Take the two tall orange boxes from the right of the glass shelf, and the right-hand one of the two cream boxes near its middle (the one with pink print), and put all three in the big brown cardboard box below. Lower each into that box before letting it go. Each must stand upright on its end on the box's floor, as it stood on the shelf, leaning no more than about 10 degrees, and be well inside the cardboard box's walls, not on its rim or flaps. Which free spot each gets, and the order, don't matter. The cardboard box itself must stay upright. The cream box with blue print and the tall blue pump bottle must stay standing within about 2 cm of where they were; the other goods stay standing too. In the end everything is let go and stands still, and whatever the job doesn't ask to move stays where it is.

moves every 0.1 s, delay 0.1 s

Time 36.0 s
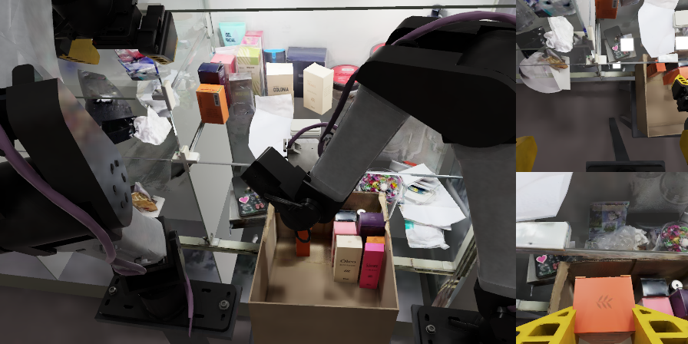C545 R515640376517558580599492485031 L452564368508588547599500485094

R501498499
R502498500
R503498500
R503498500
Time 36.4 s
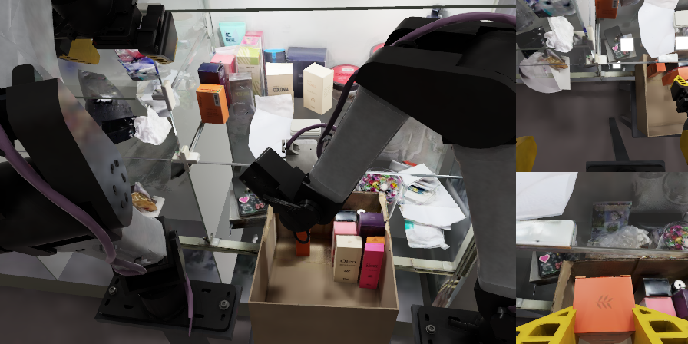C545 R514640376516557580599492485031 L452564368508588547599500485094

R503498500
R503499500
R502499500
R502499500
hold
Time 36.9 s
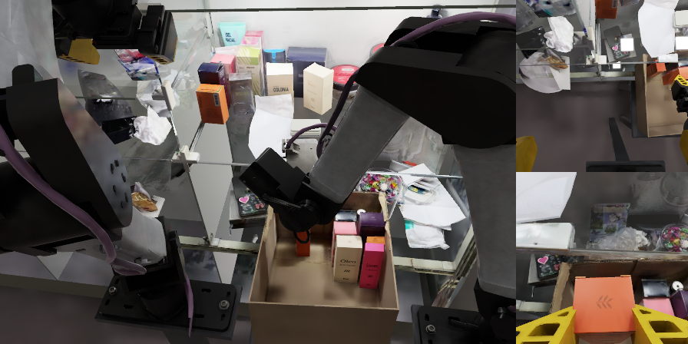C545 R515640376517557581598492485031 L452564368508588547599500485094

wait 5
R501514501
R503529502
R504543503
R505540503
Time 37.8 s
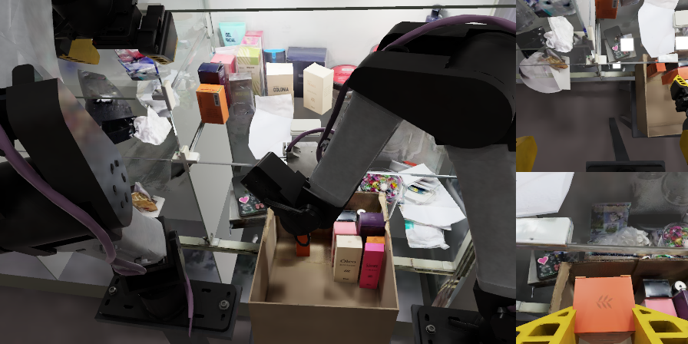C545 R515645376517556581598491485031 L452564368508588547599500485094

R503538504
R501536508501500503500
R501543508501500503500
R500536506
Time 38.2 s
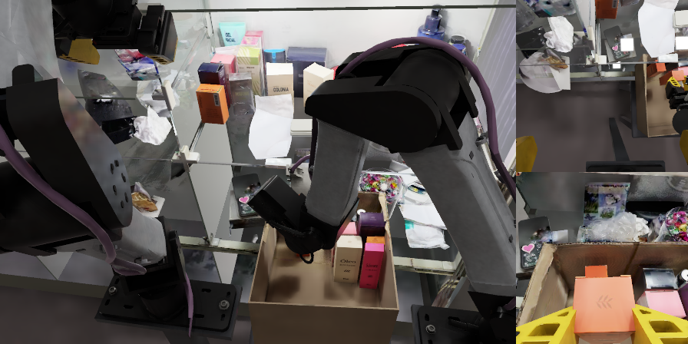C545 R519660375520557580598487485031 L452564368508588547599500485094

R495534506501500504500
R489532507502499506500
R489537505502499505500
R493537501500499503500
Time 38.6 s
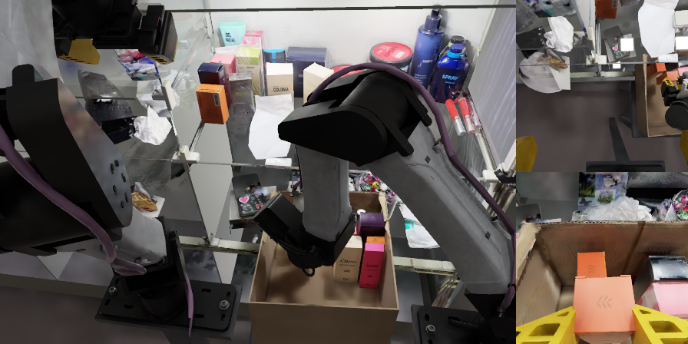C545 R518669376519556581598489485031 L452564368508588547599500485094

R494531501
R493524502500500503500
R493520501500500503500
R495519499
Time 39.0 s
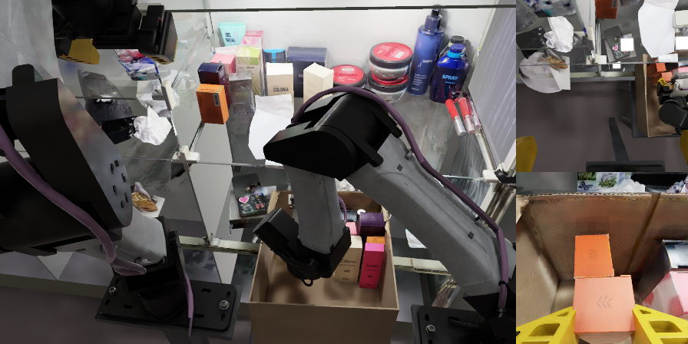C545 R517676377518556581598490485031 L452564368508588547599500485094

R497518497
R498518497
R499517498
R499517498
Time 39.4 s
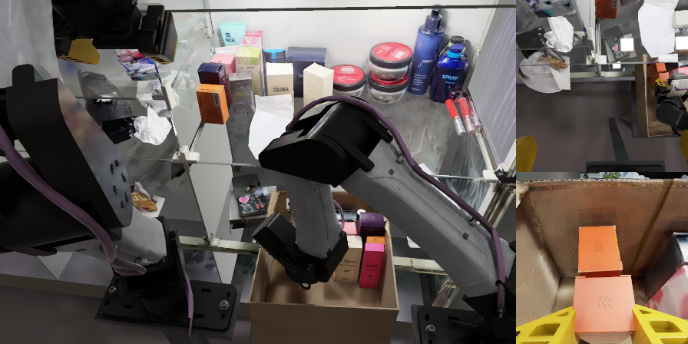C545 R516679377518556581598490485031 L452564368508588547599500485094

R499517498
R499515498
R500512498
R500510498
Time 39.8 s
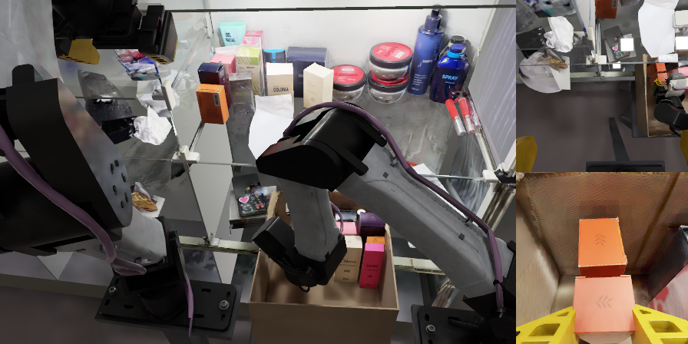C545 R516681377518556581598490485031 L452564368508588547599500485094

R500509498
R501509498
R501509497
R501508497
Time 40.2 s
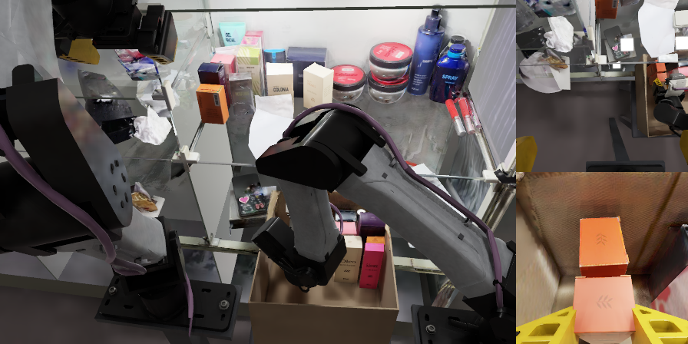C545 R516682377518556581598490485031 L452564368508588547599500485094

R500505498
R499502499
R499502499
R500502499
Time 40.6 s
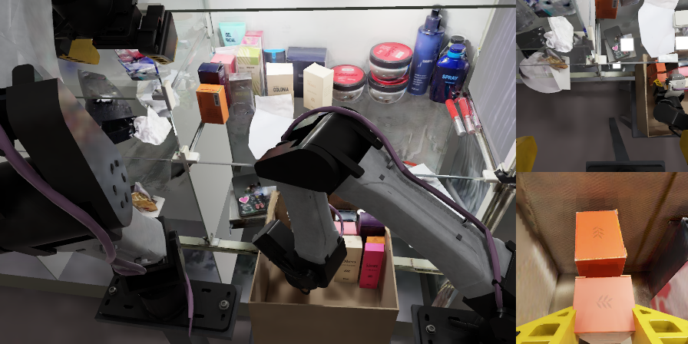C545 R516683377518556581598491484031 L452564368508588547599500485094

R500502499
R500502499
R500502499
R500502499
hold
R500502499
hold
R500502499499499500527
R500502499499499500527
R500501499500500500517
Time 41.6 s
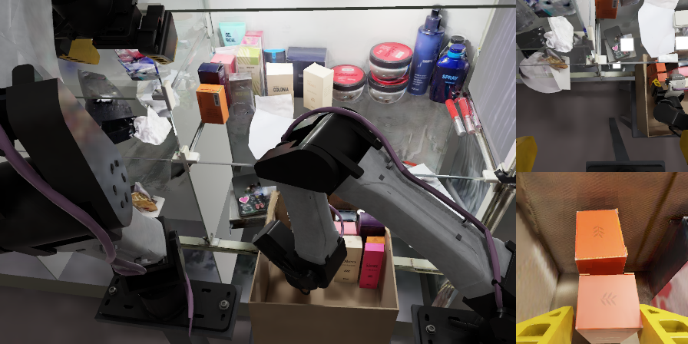C545 R516683376517557581598491485057 L452564368508588547599500485094

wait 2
R500498501
R500492499
R500487497
R500471493
R500455491
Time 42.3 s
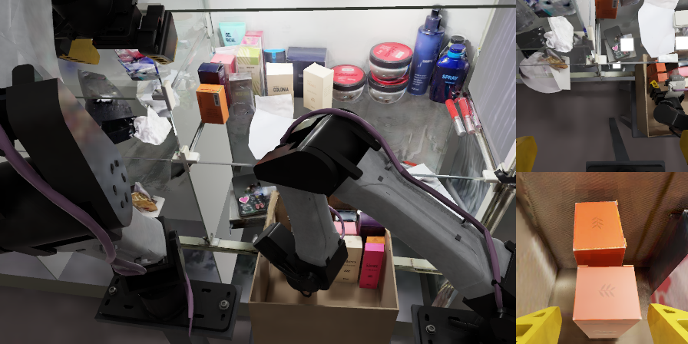C545 R517683374517558580598490486057 L452564368508588547599500485094

R499434497
R502424501502502502500
R513424502502496500500
R523430500502490498500
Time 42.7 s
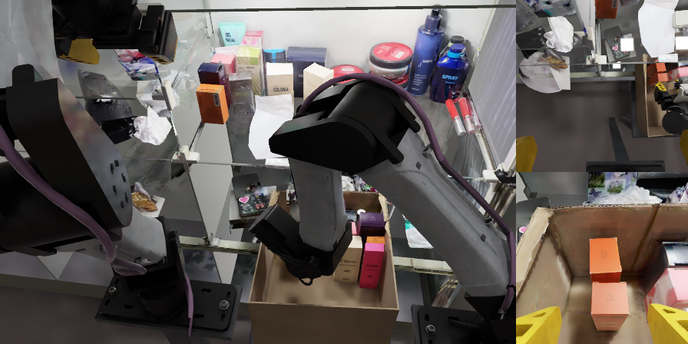C545 R515661373513556582599496487057 L452564368508588547599500485094

R530437499502482496500
R530437501502477497500
R523433503504473499506
R517429503506470501506
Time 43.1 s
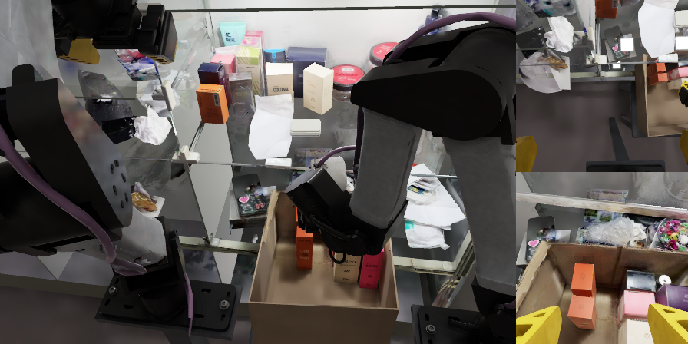C545 R529639373500555584600494504061 L452564368508588547599500485094

R515431501506468500506
R518437497504466498500
R518450501501466495500
R517464504498467493500
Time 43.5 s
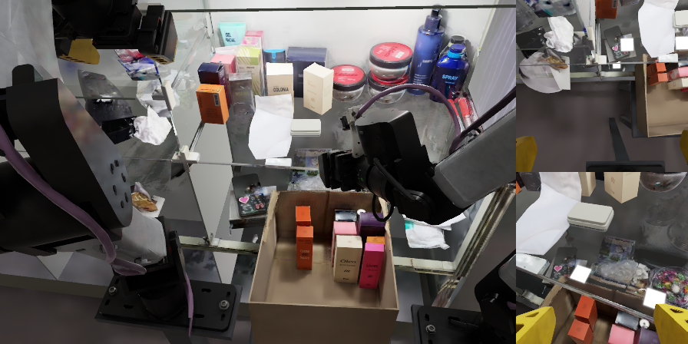C545 R539615378479545587597496525065 L452564368508588547599500485094

R507484514495473493500
R499492522496479496500
R496495528497484498500
R496496519499488500500
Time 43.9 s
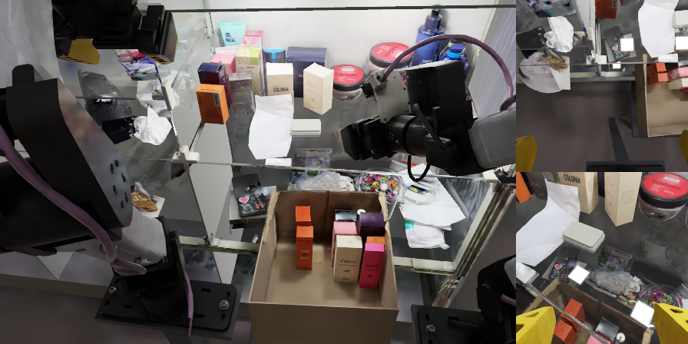C545 R542613386469551580592494539065 L452564368508588547599500485094

R500491525501492501500
R501489531503494501500
R504490542503496501500
R503489531503496501500
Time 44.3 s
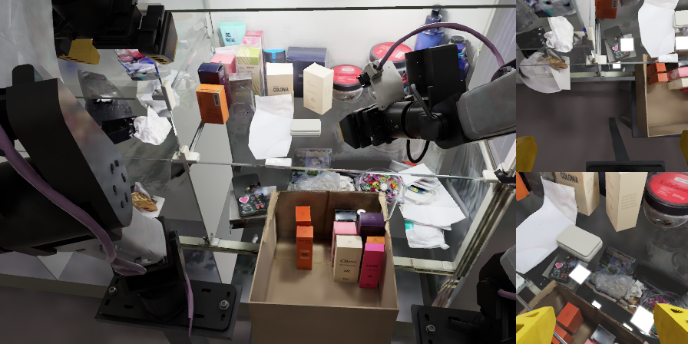C545 R543614396467553578591495542065 L452564368508588547599500485094

R501488532504496501500
R499487535504496501500
R499489541503497501500
R501490531503497501500
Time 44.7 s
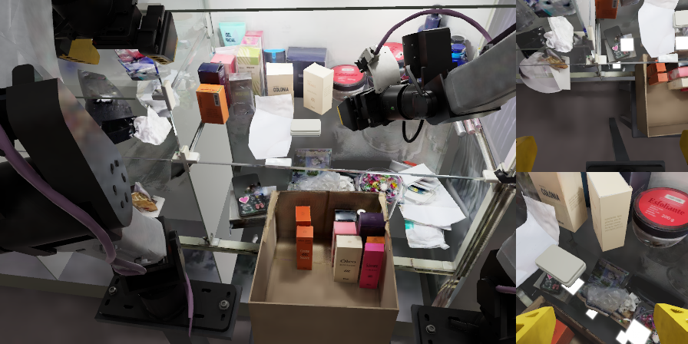C545 R544613407466552578590495543065 L452564368508588547599500485094

R496491524502497501500
R492492520502497500500
R490492520
R491493517
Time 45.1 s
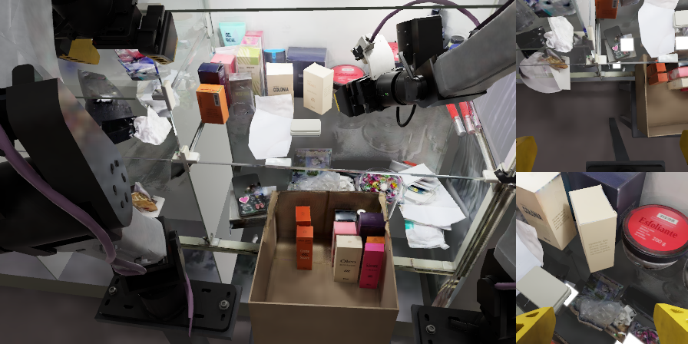C545 R543613415465551579590495543065 L452564368508588547599500485094

R491493513
R493494511
R494494511
R495494510
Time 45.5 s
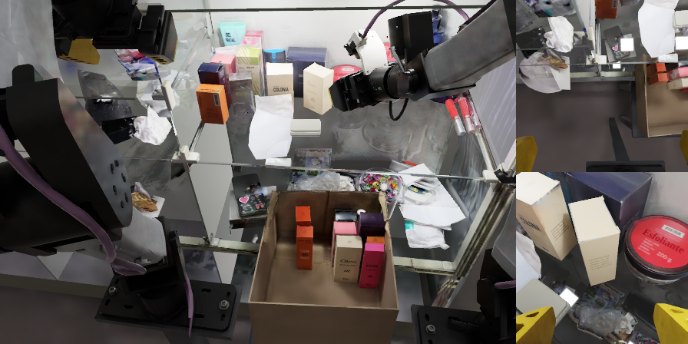C545 R541613418464551578589495545065 L452564368508588547599500485094

R494493511
R494493510
R496493508
R498493505
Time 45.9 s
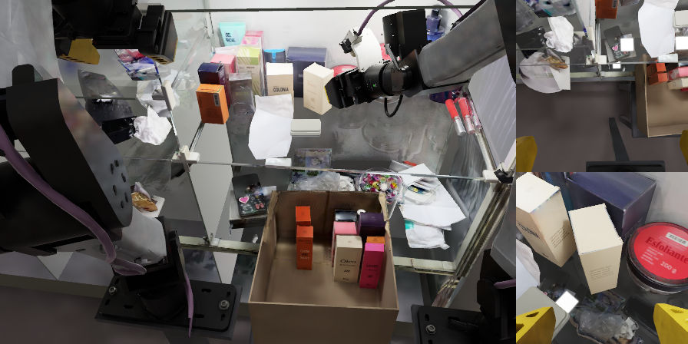C545 R539613421464551578589494545065 L452564368508588547599500485094

R499494503
R499493503
R499493504
R499493504
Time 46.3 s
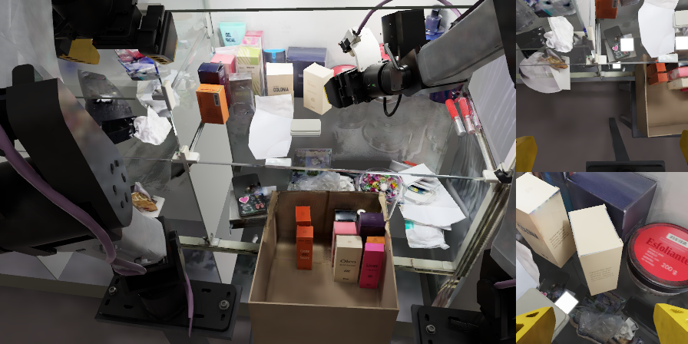C545 R539613421464551578589494545065 L452564368508588547599500485094

R499494503
R499497501
hold
hold
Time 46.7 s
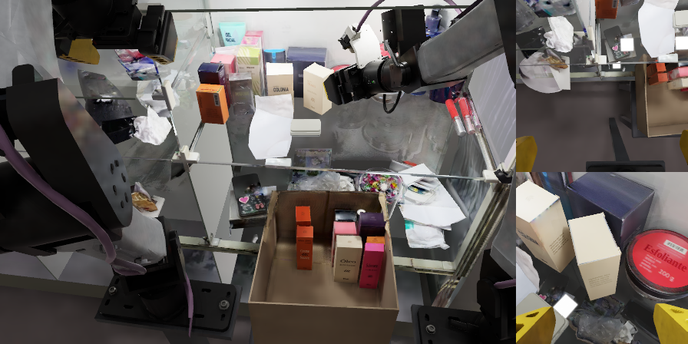C545 R539612421464550578589494545065 L452564368508588547599500485094

R492503509499501500500
R485506516
R481508520498502500500
R488508513
R494506511
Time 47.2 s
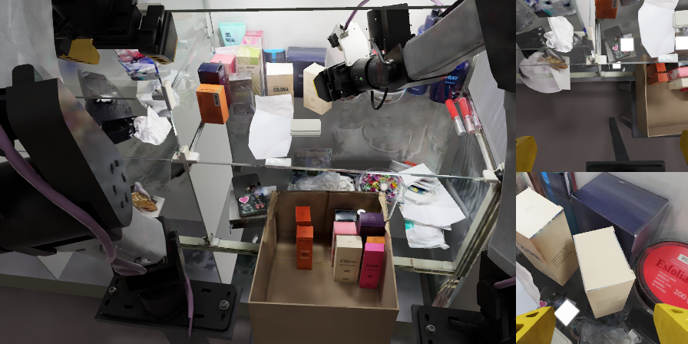C545 R533613427463551578589494546065 L452564368508588547599500485094

R497504511
R496503513
R495504511
R496504508
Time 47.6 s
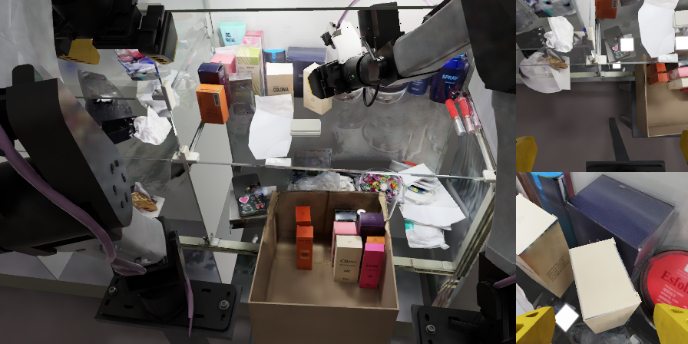C545 R531614431464551578589494545065 L452564368508588547599500485094

R498504507
R498504507
R497504507
R497504506
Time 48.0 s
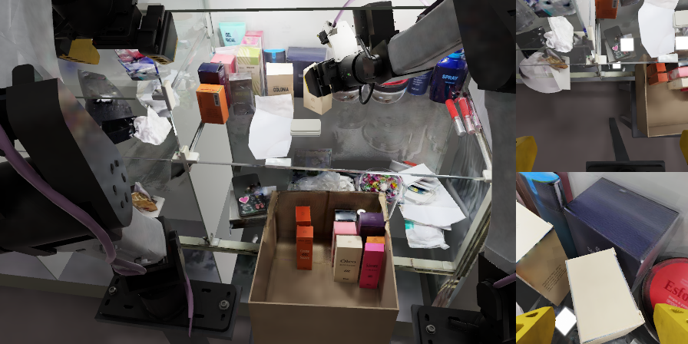C545 R530614433465552578589494544065 L452564368508588547599500485094

R498503504
R499503502
R500502501
R500502501
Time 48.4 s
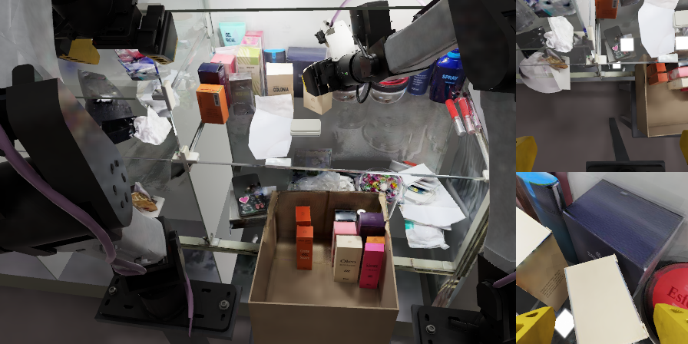C545 R530615434465552578590495544065 L452564368508588547599500485094

R501502501
R501502501
R501502500
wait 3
R500500500500500500494
R500501500500500500494
R500500500500500500488
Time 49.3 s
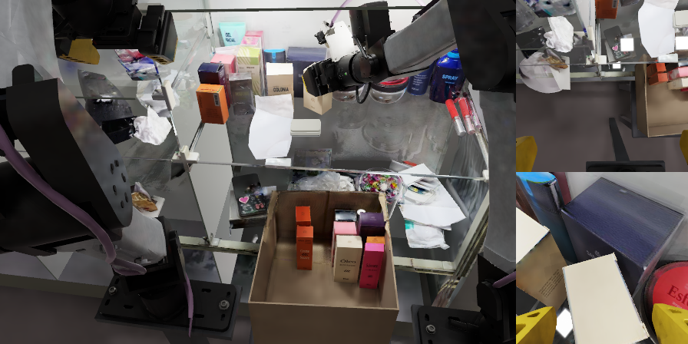C545 R530615434465552578590495544057 L452564368508588547599500485094

R500500500500500500488
R500500500500500500488
R500500500500500500488
R500500500500500500488
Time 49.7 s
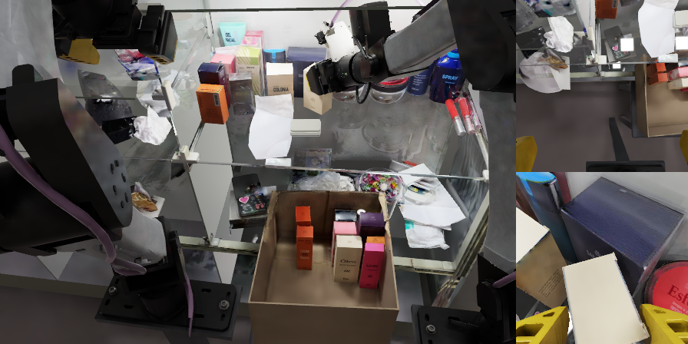C545 R530615434465552578590495543040 L452564368508588547599500485094

R500500500500500500488
R500500500500499500488
R500500500500499500488
R500500500500500500488
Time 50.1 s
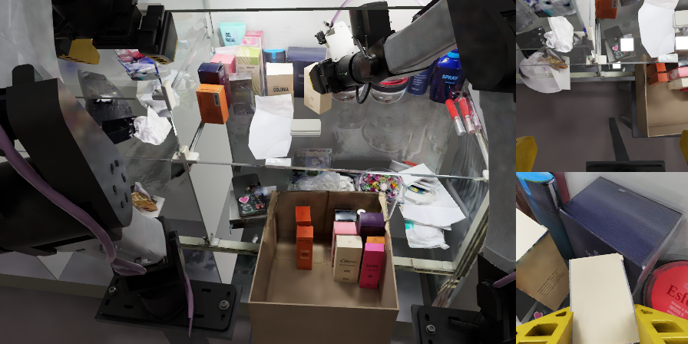C545 R530615434466552578590494543032 L452564368508588547599500485094

R500500500501500500488
R500500500501500500494
R500500500501500500494
R499488504504500501494
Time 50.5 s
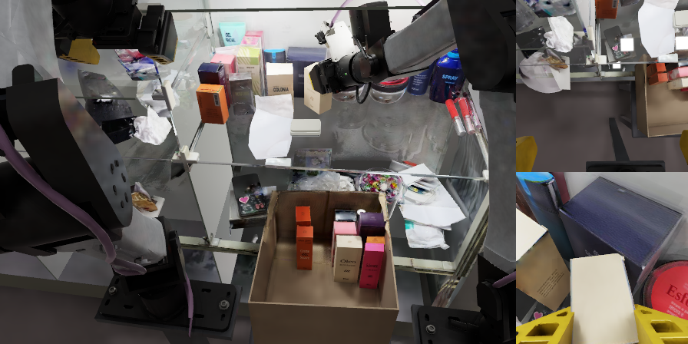C545 R530615434466552578590494543032 L452564368508588547599500485094

R499475507508500501504
R499462508514500504500
R500449508520500506500
R502440505524500508500
R503432501526499509500
R503437497521499508500
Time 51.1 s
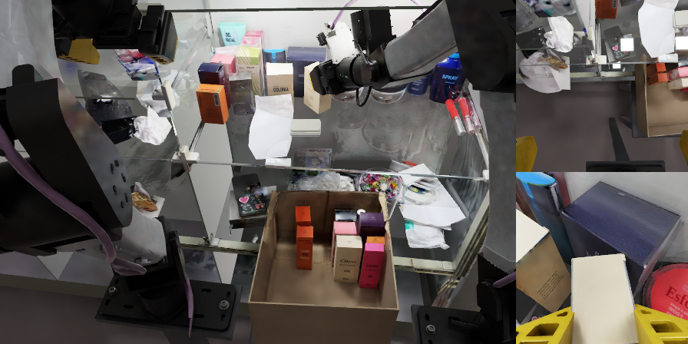C545 R530614433465547581590493543031 L452564368508588547599500485094

R503444496517499507500
R503456496512499505500
R504466495508499504500
R504472495506499504500
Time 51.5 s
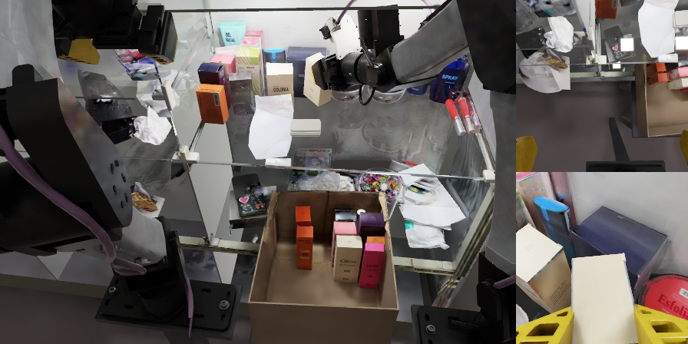C545 R531610431463541583590493543031 L452564368508588547599500485094

R504472494505499504500
R503472494505500503500
R503473493505499503500
R503473494505499503500
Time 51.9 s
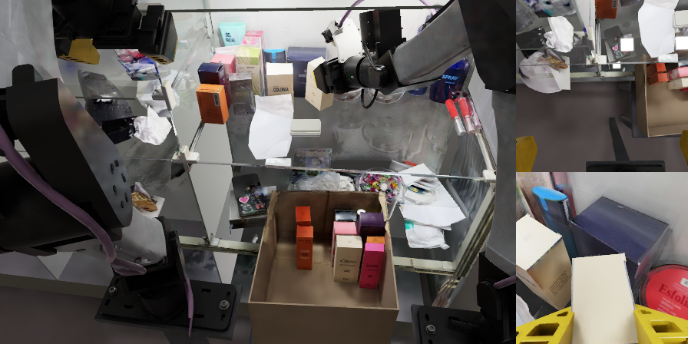C545 R532611430463543582590495543031 L452564368508588547599500485094

R502472496505499503500
R502471498506500503500
R502469499507500503500
R501468499508500504500
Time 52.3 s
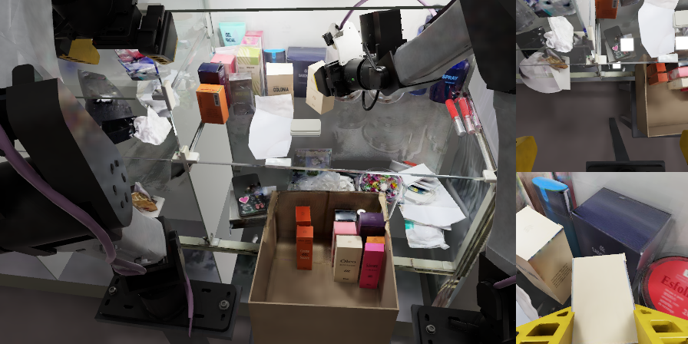C545 R532612429463545581590495543031 L452564368508588547599500485094

R501468499508499503500
R501469501508499503500
R500476502507499502500
R500487502504500502500
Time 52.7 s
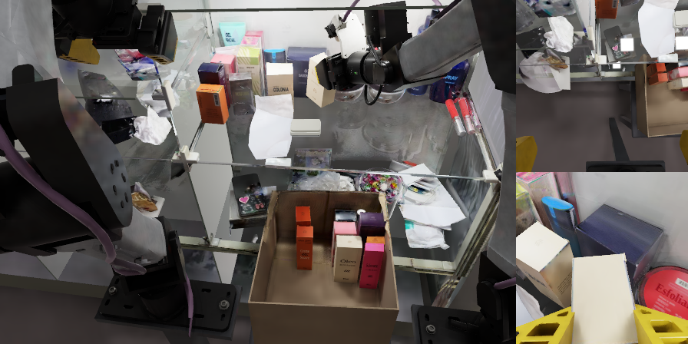C545 R532605429462540584590495543031 L452564368508588547599500485094

R499497501
hold
R499502500
R500502500
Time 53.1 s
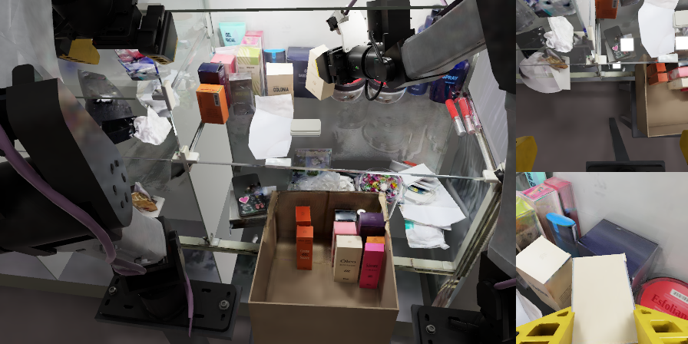C545 R532603429462538584590495543031 L452564368508588547599500485094

R500503500
R500503500
R500503500
R500503500
R500503500
R500502500
R508492494505500501500
R517482487510500502500
R524476478512500503500
R527466476515500503500
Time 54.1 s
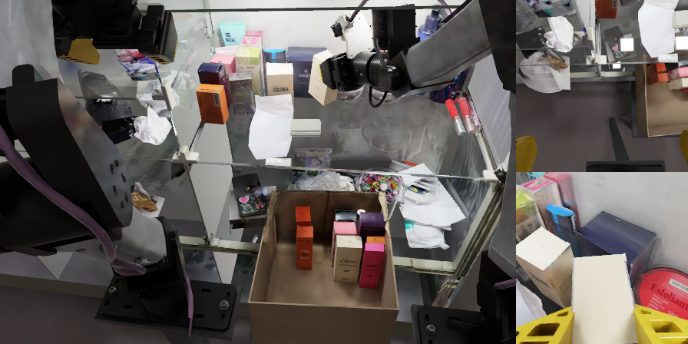C545 R537606424462537585591496542031 L452564368508588547599500485094

R522464473514499503500
R518471468511498501500
R511481473507497500500
R507488469504497499500
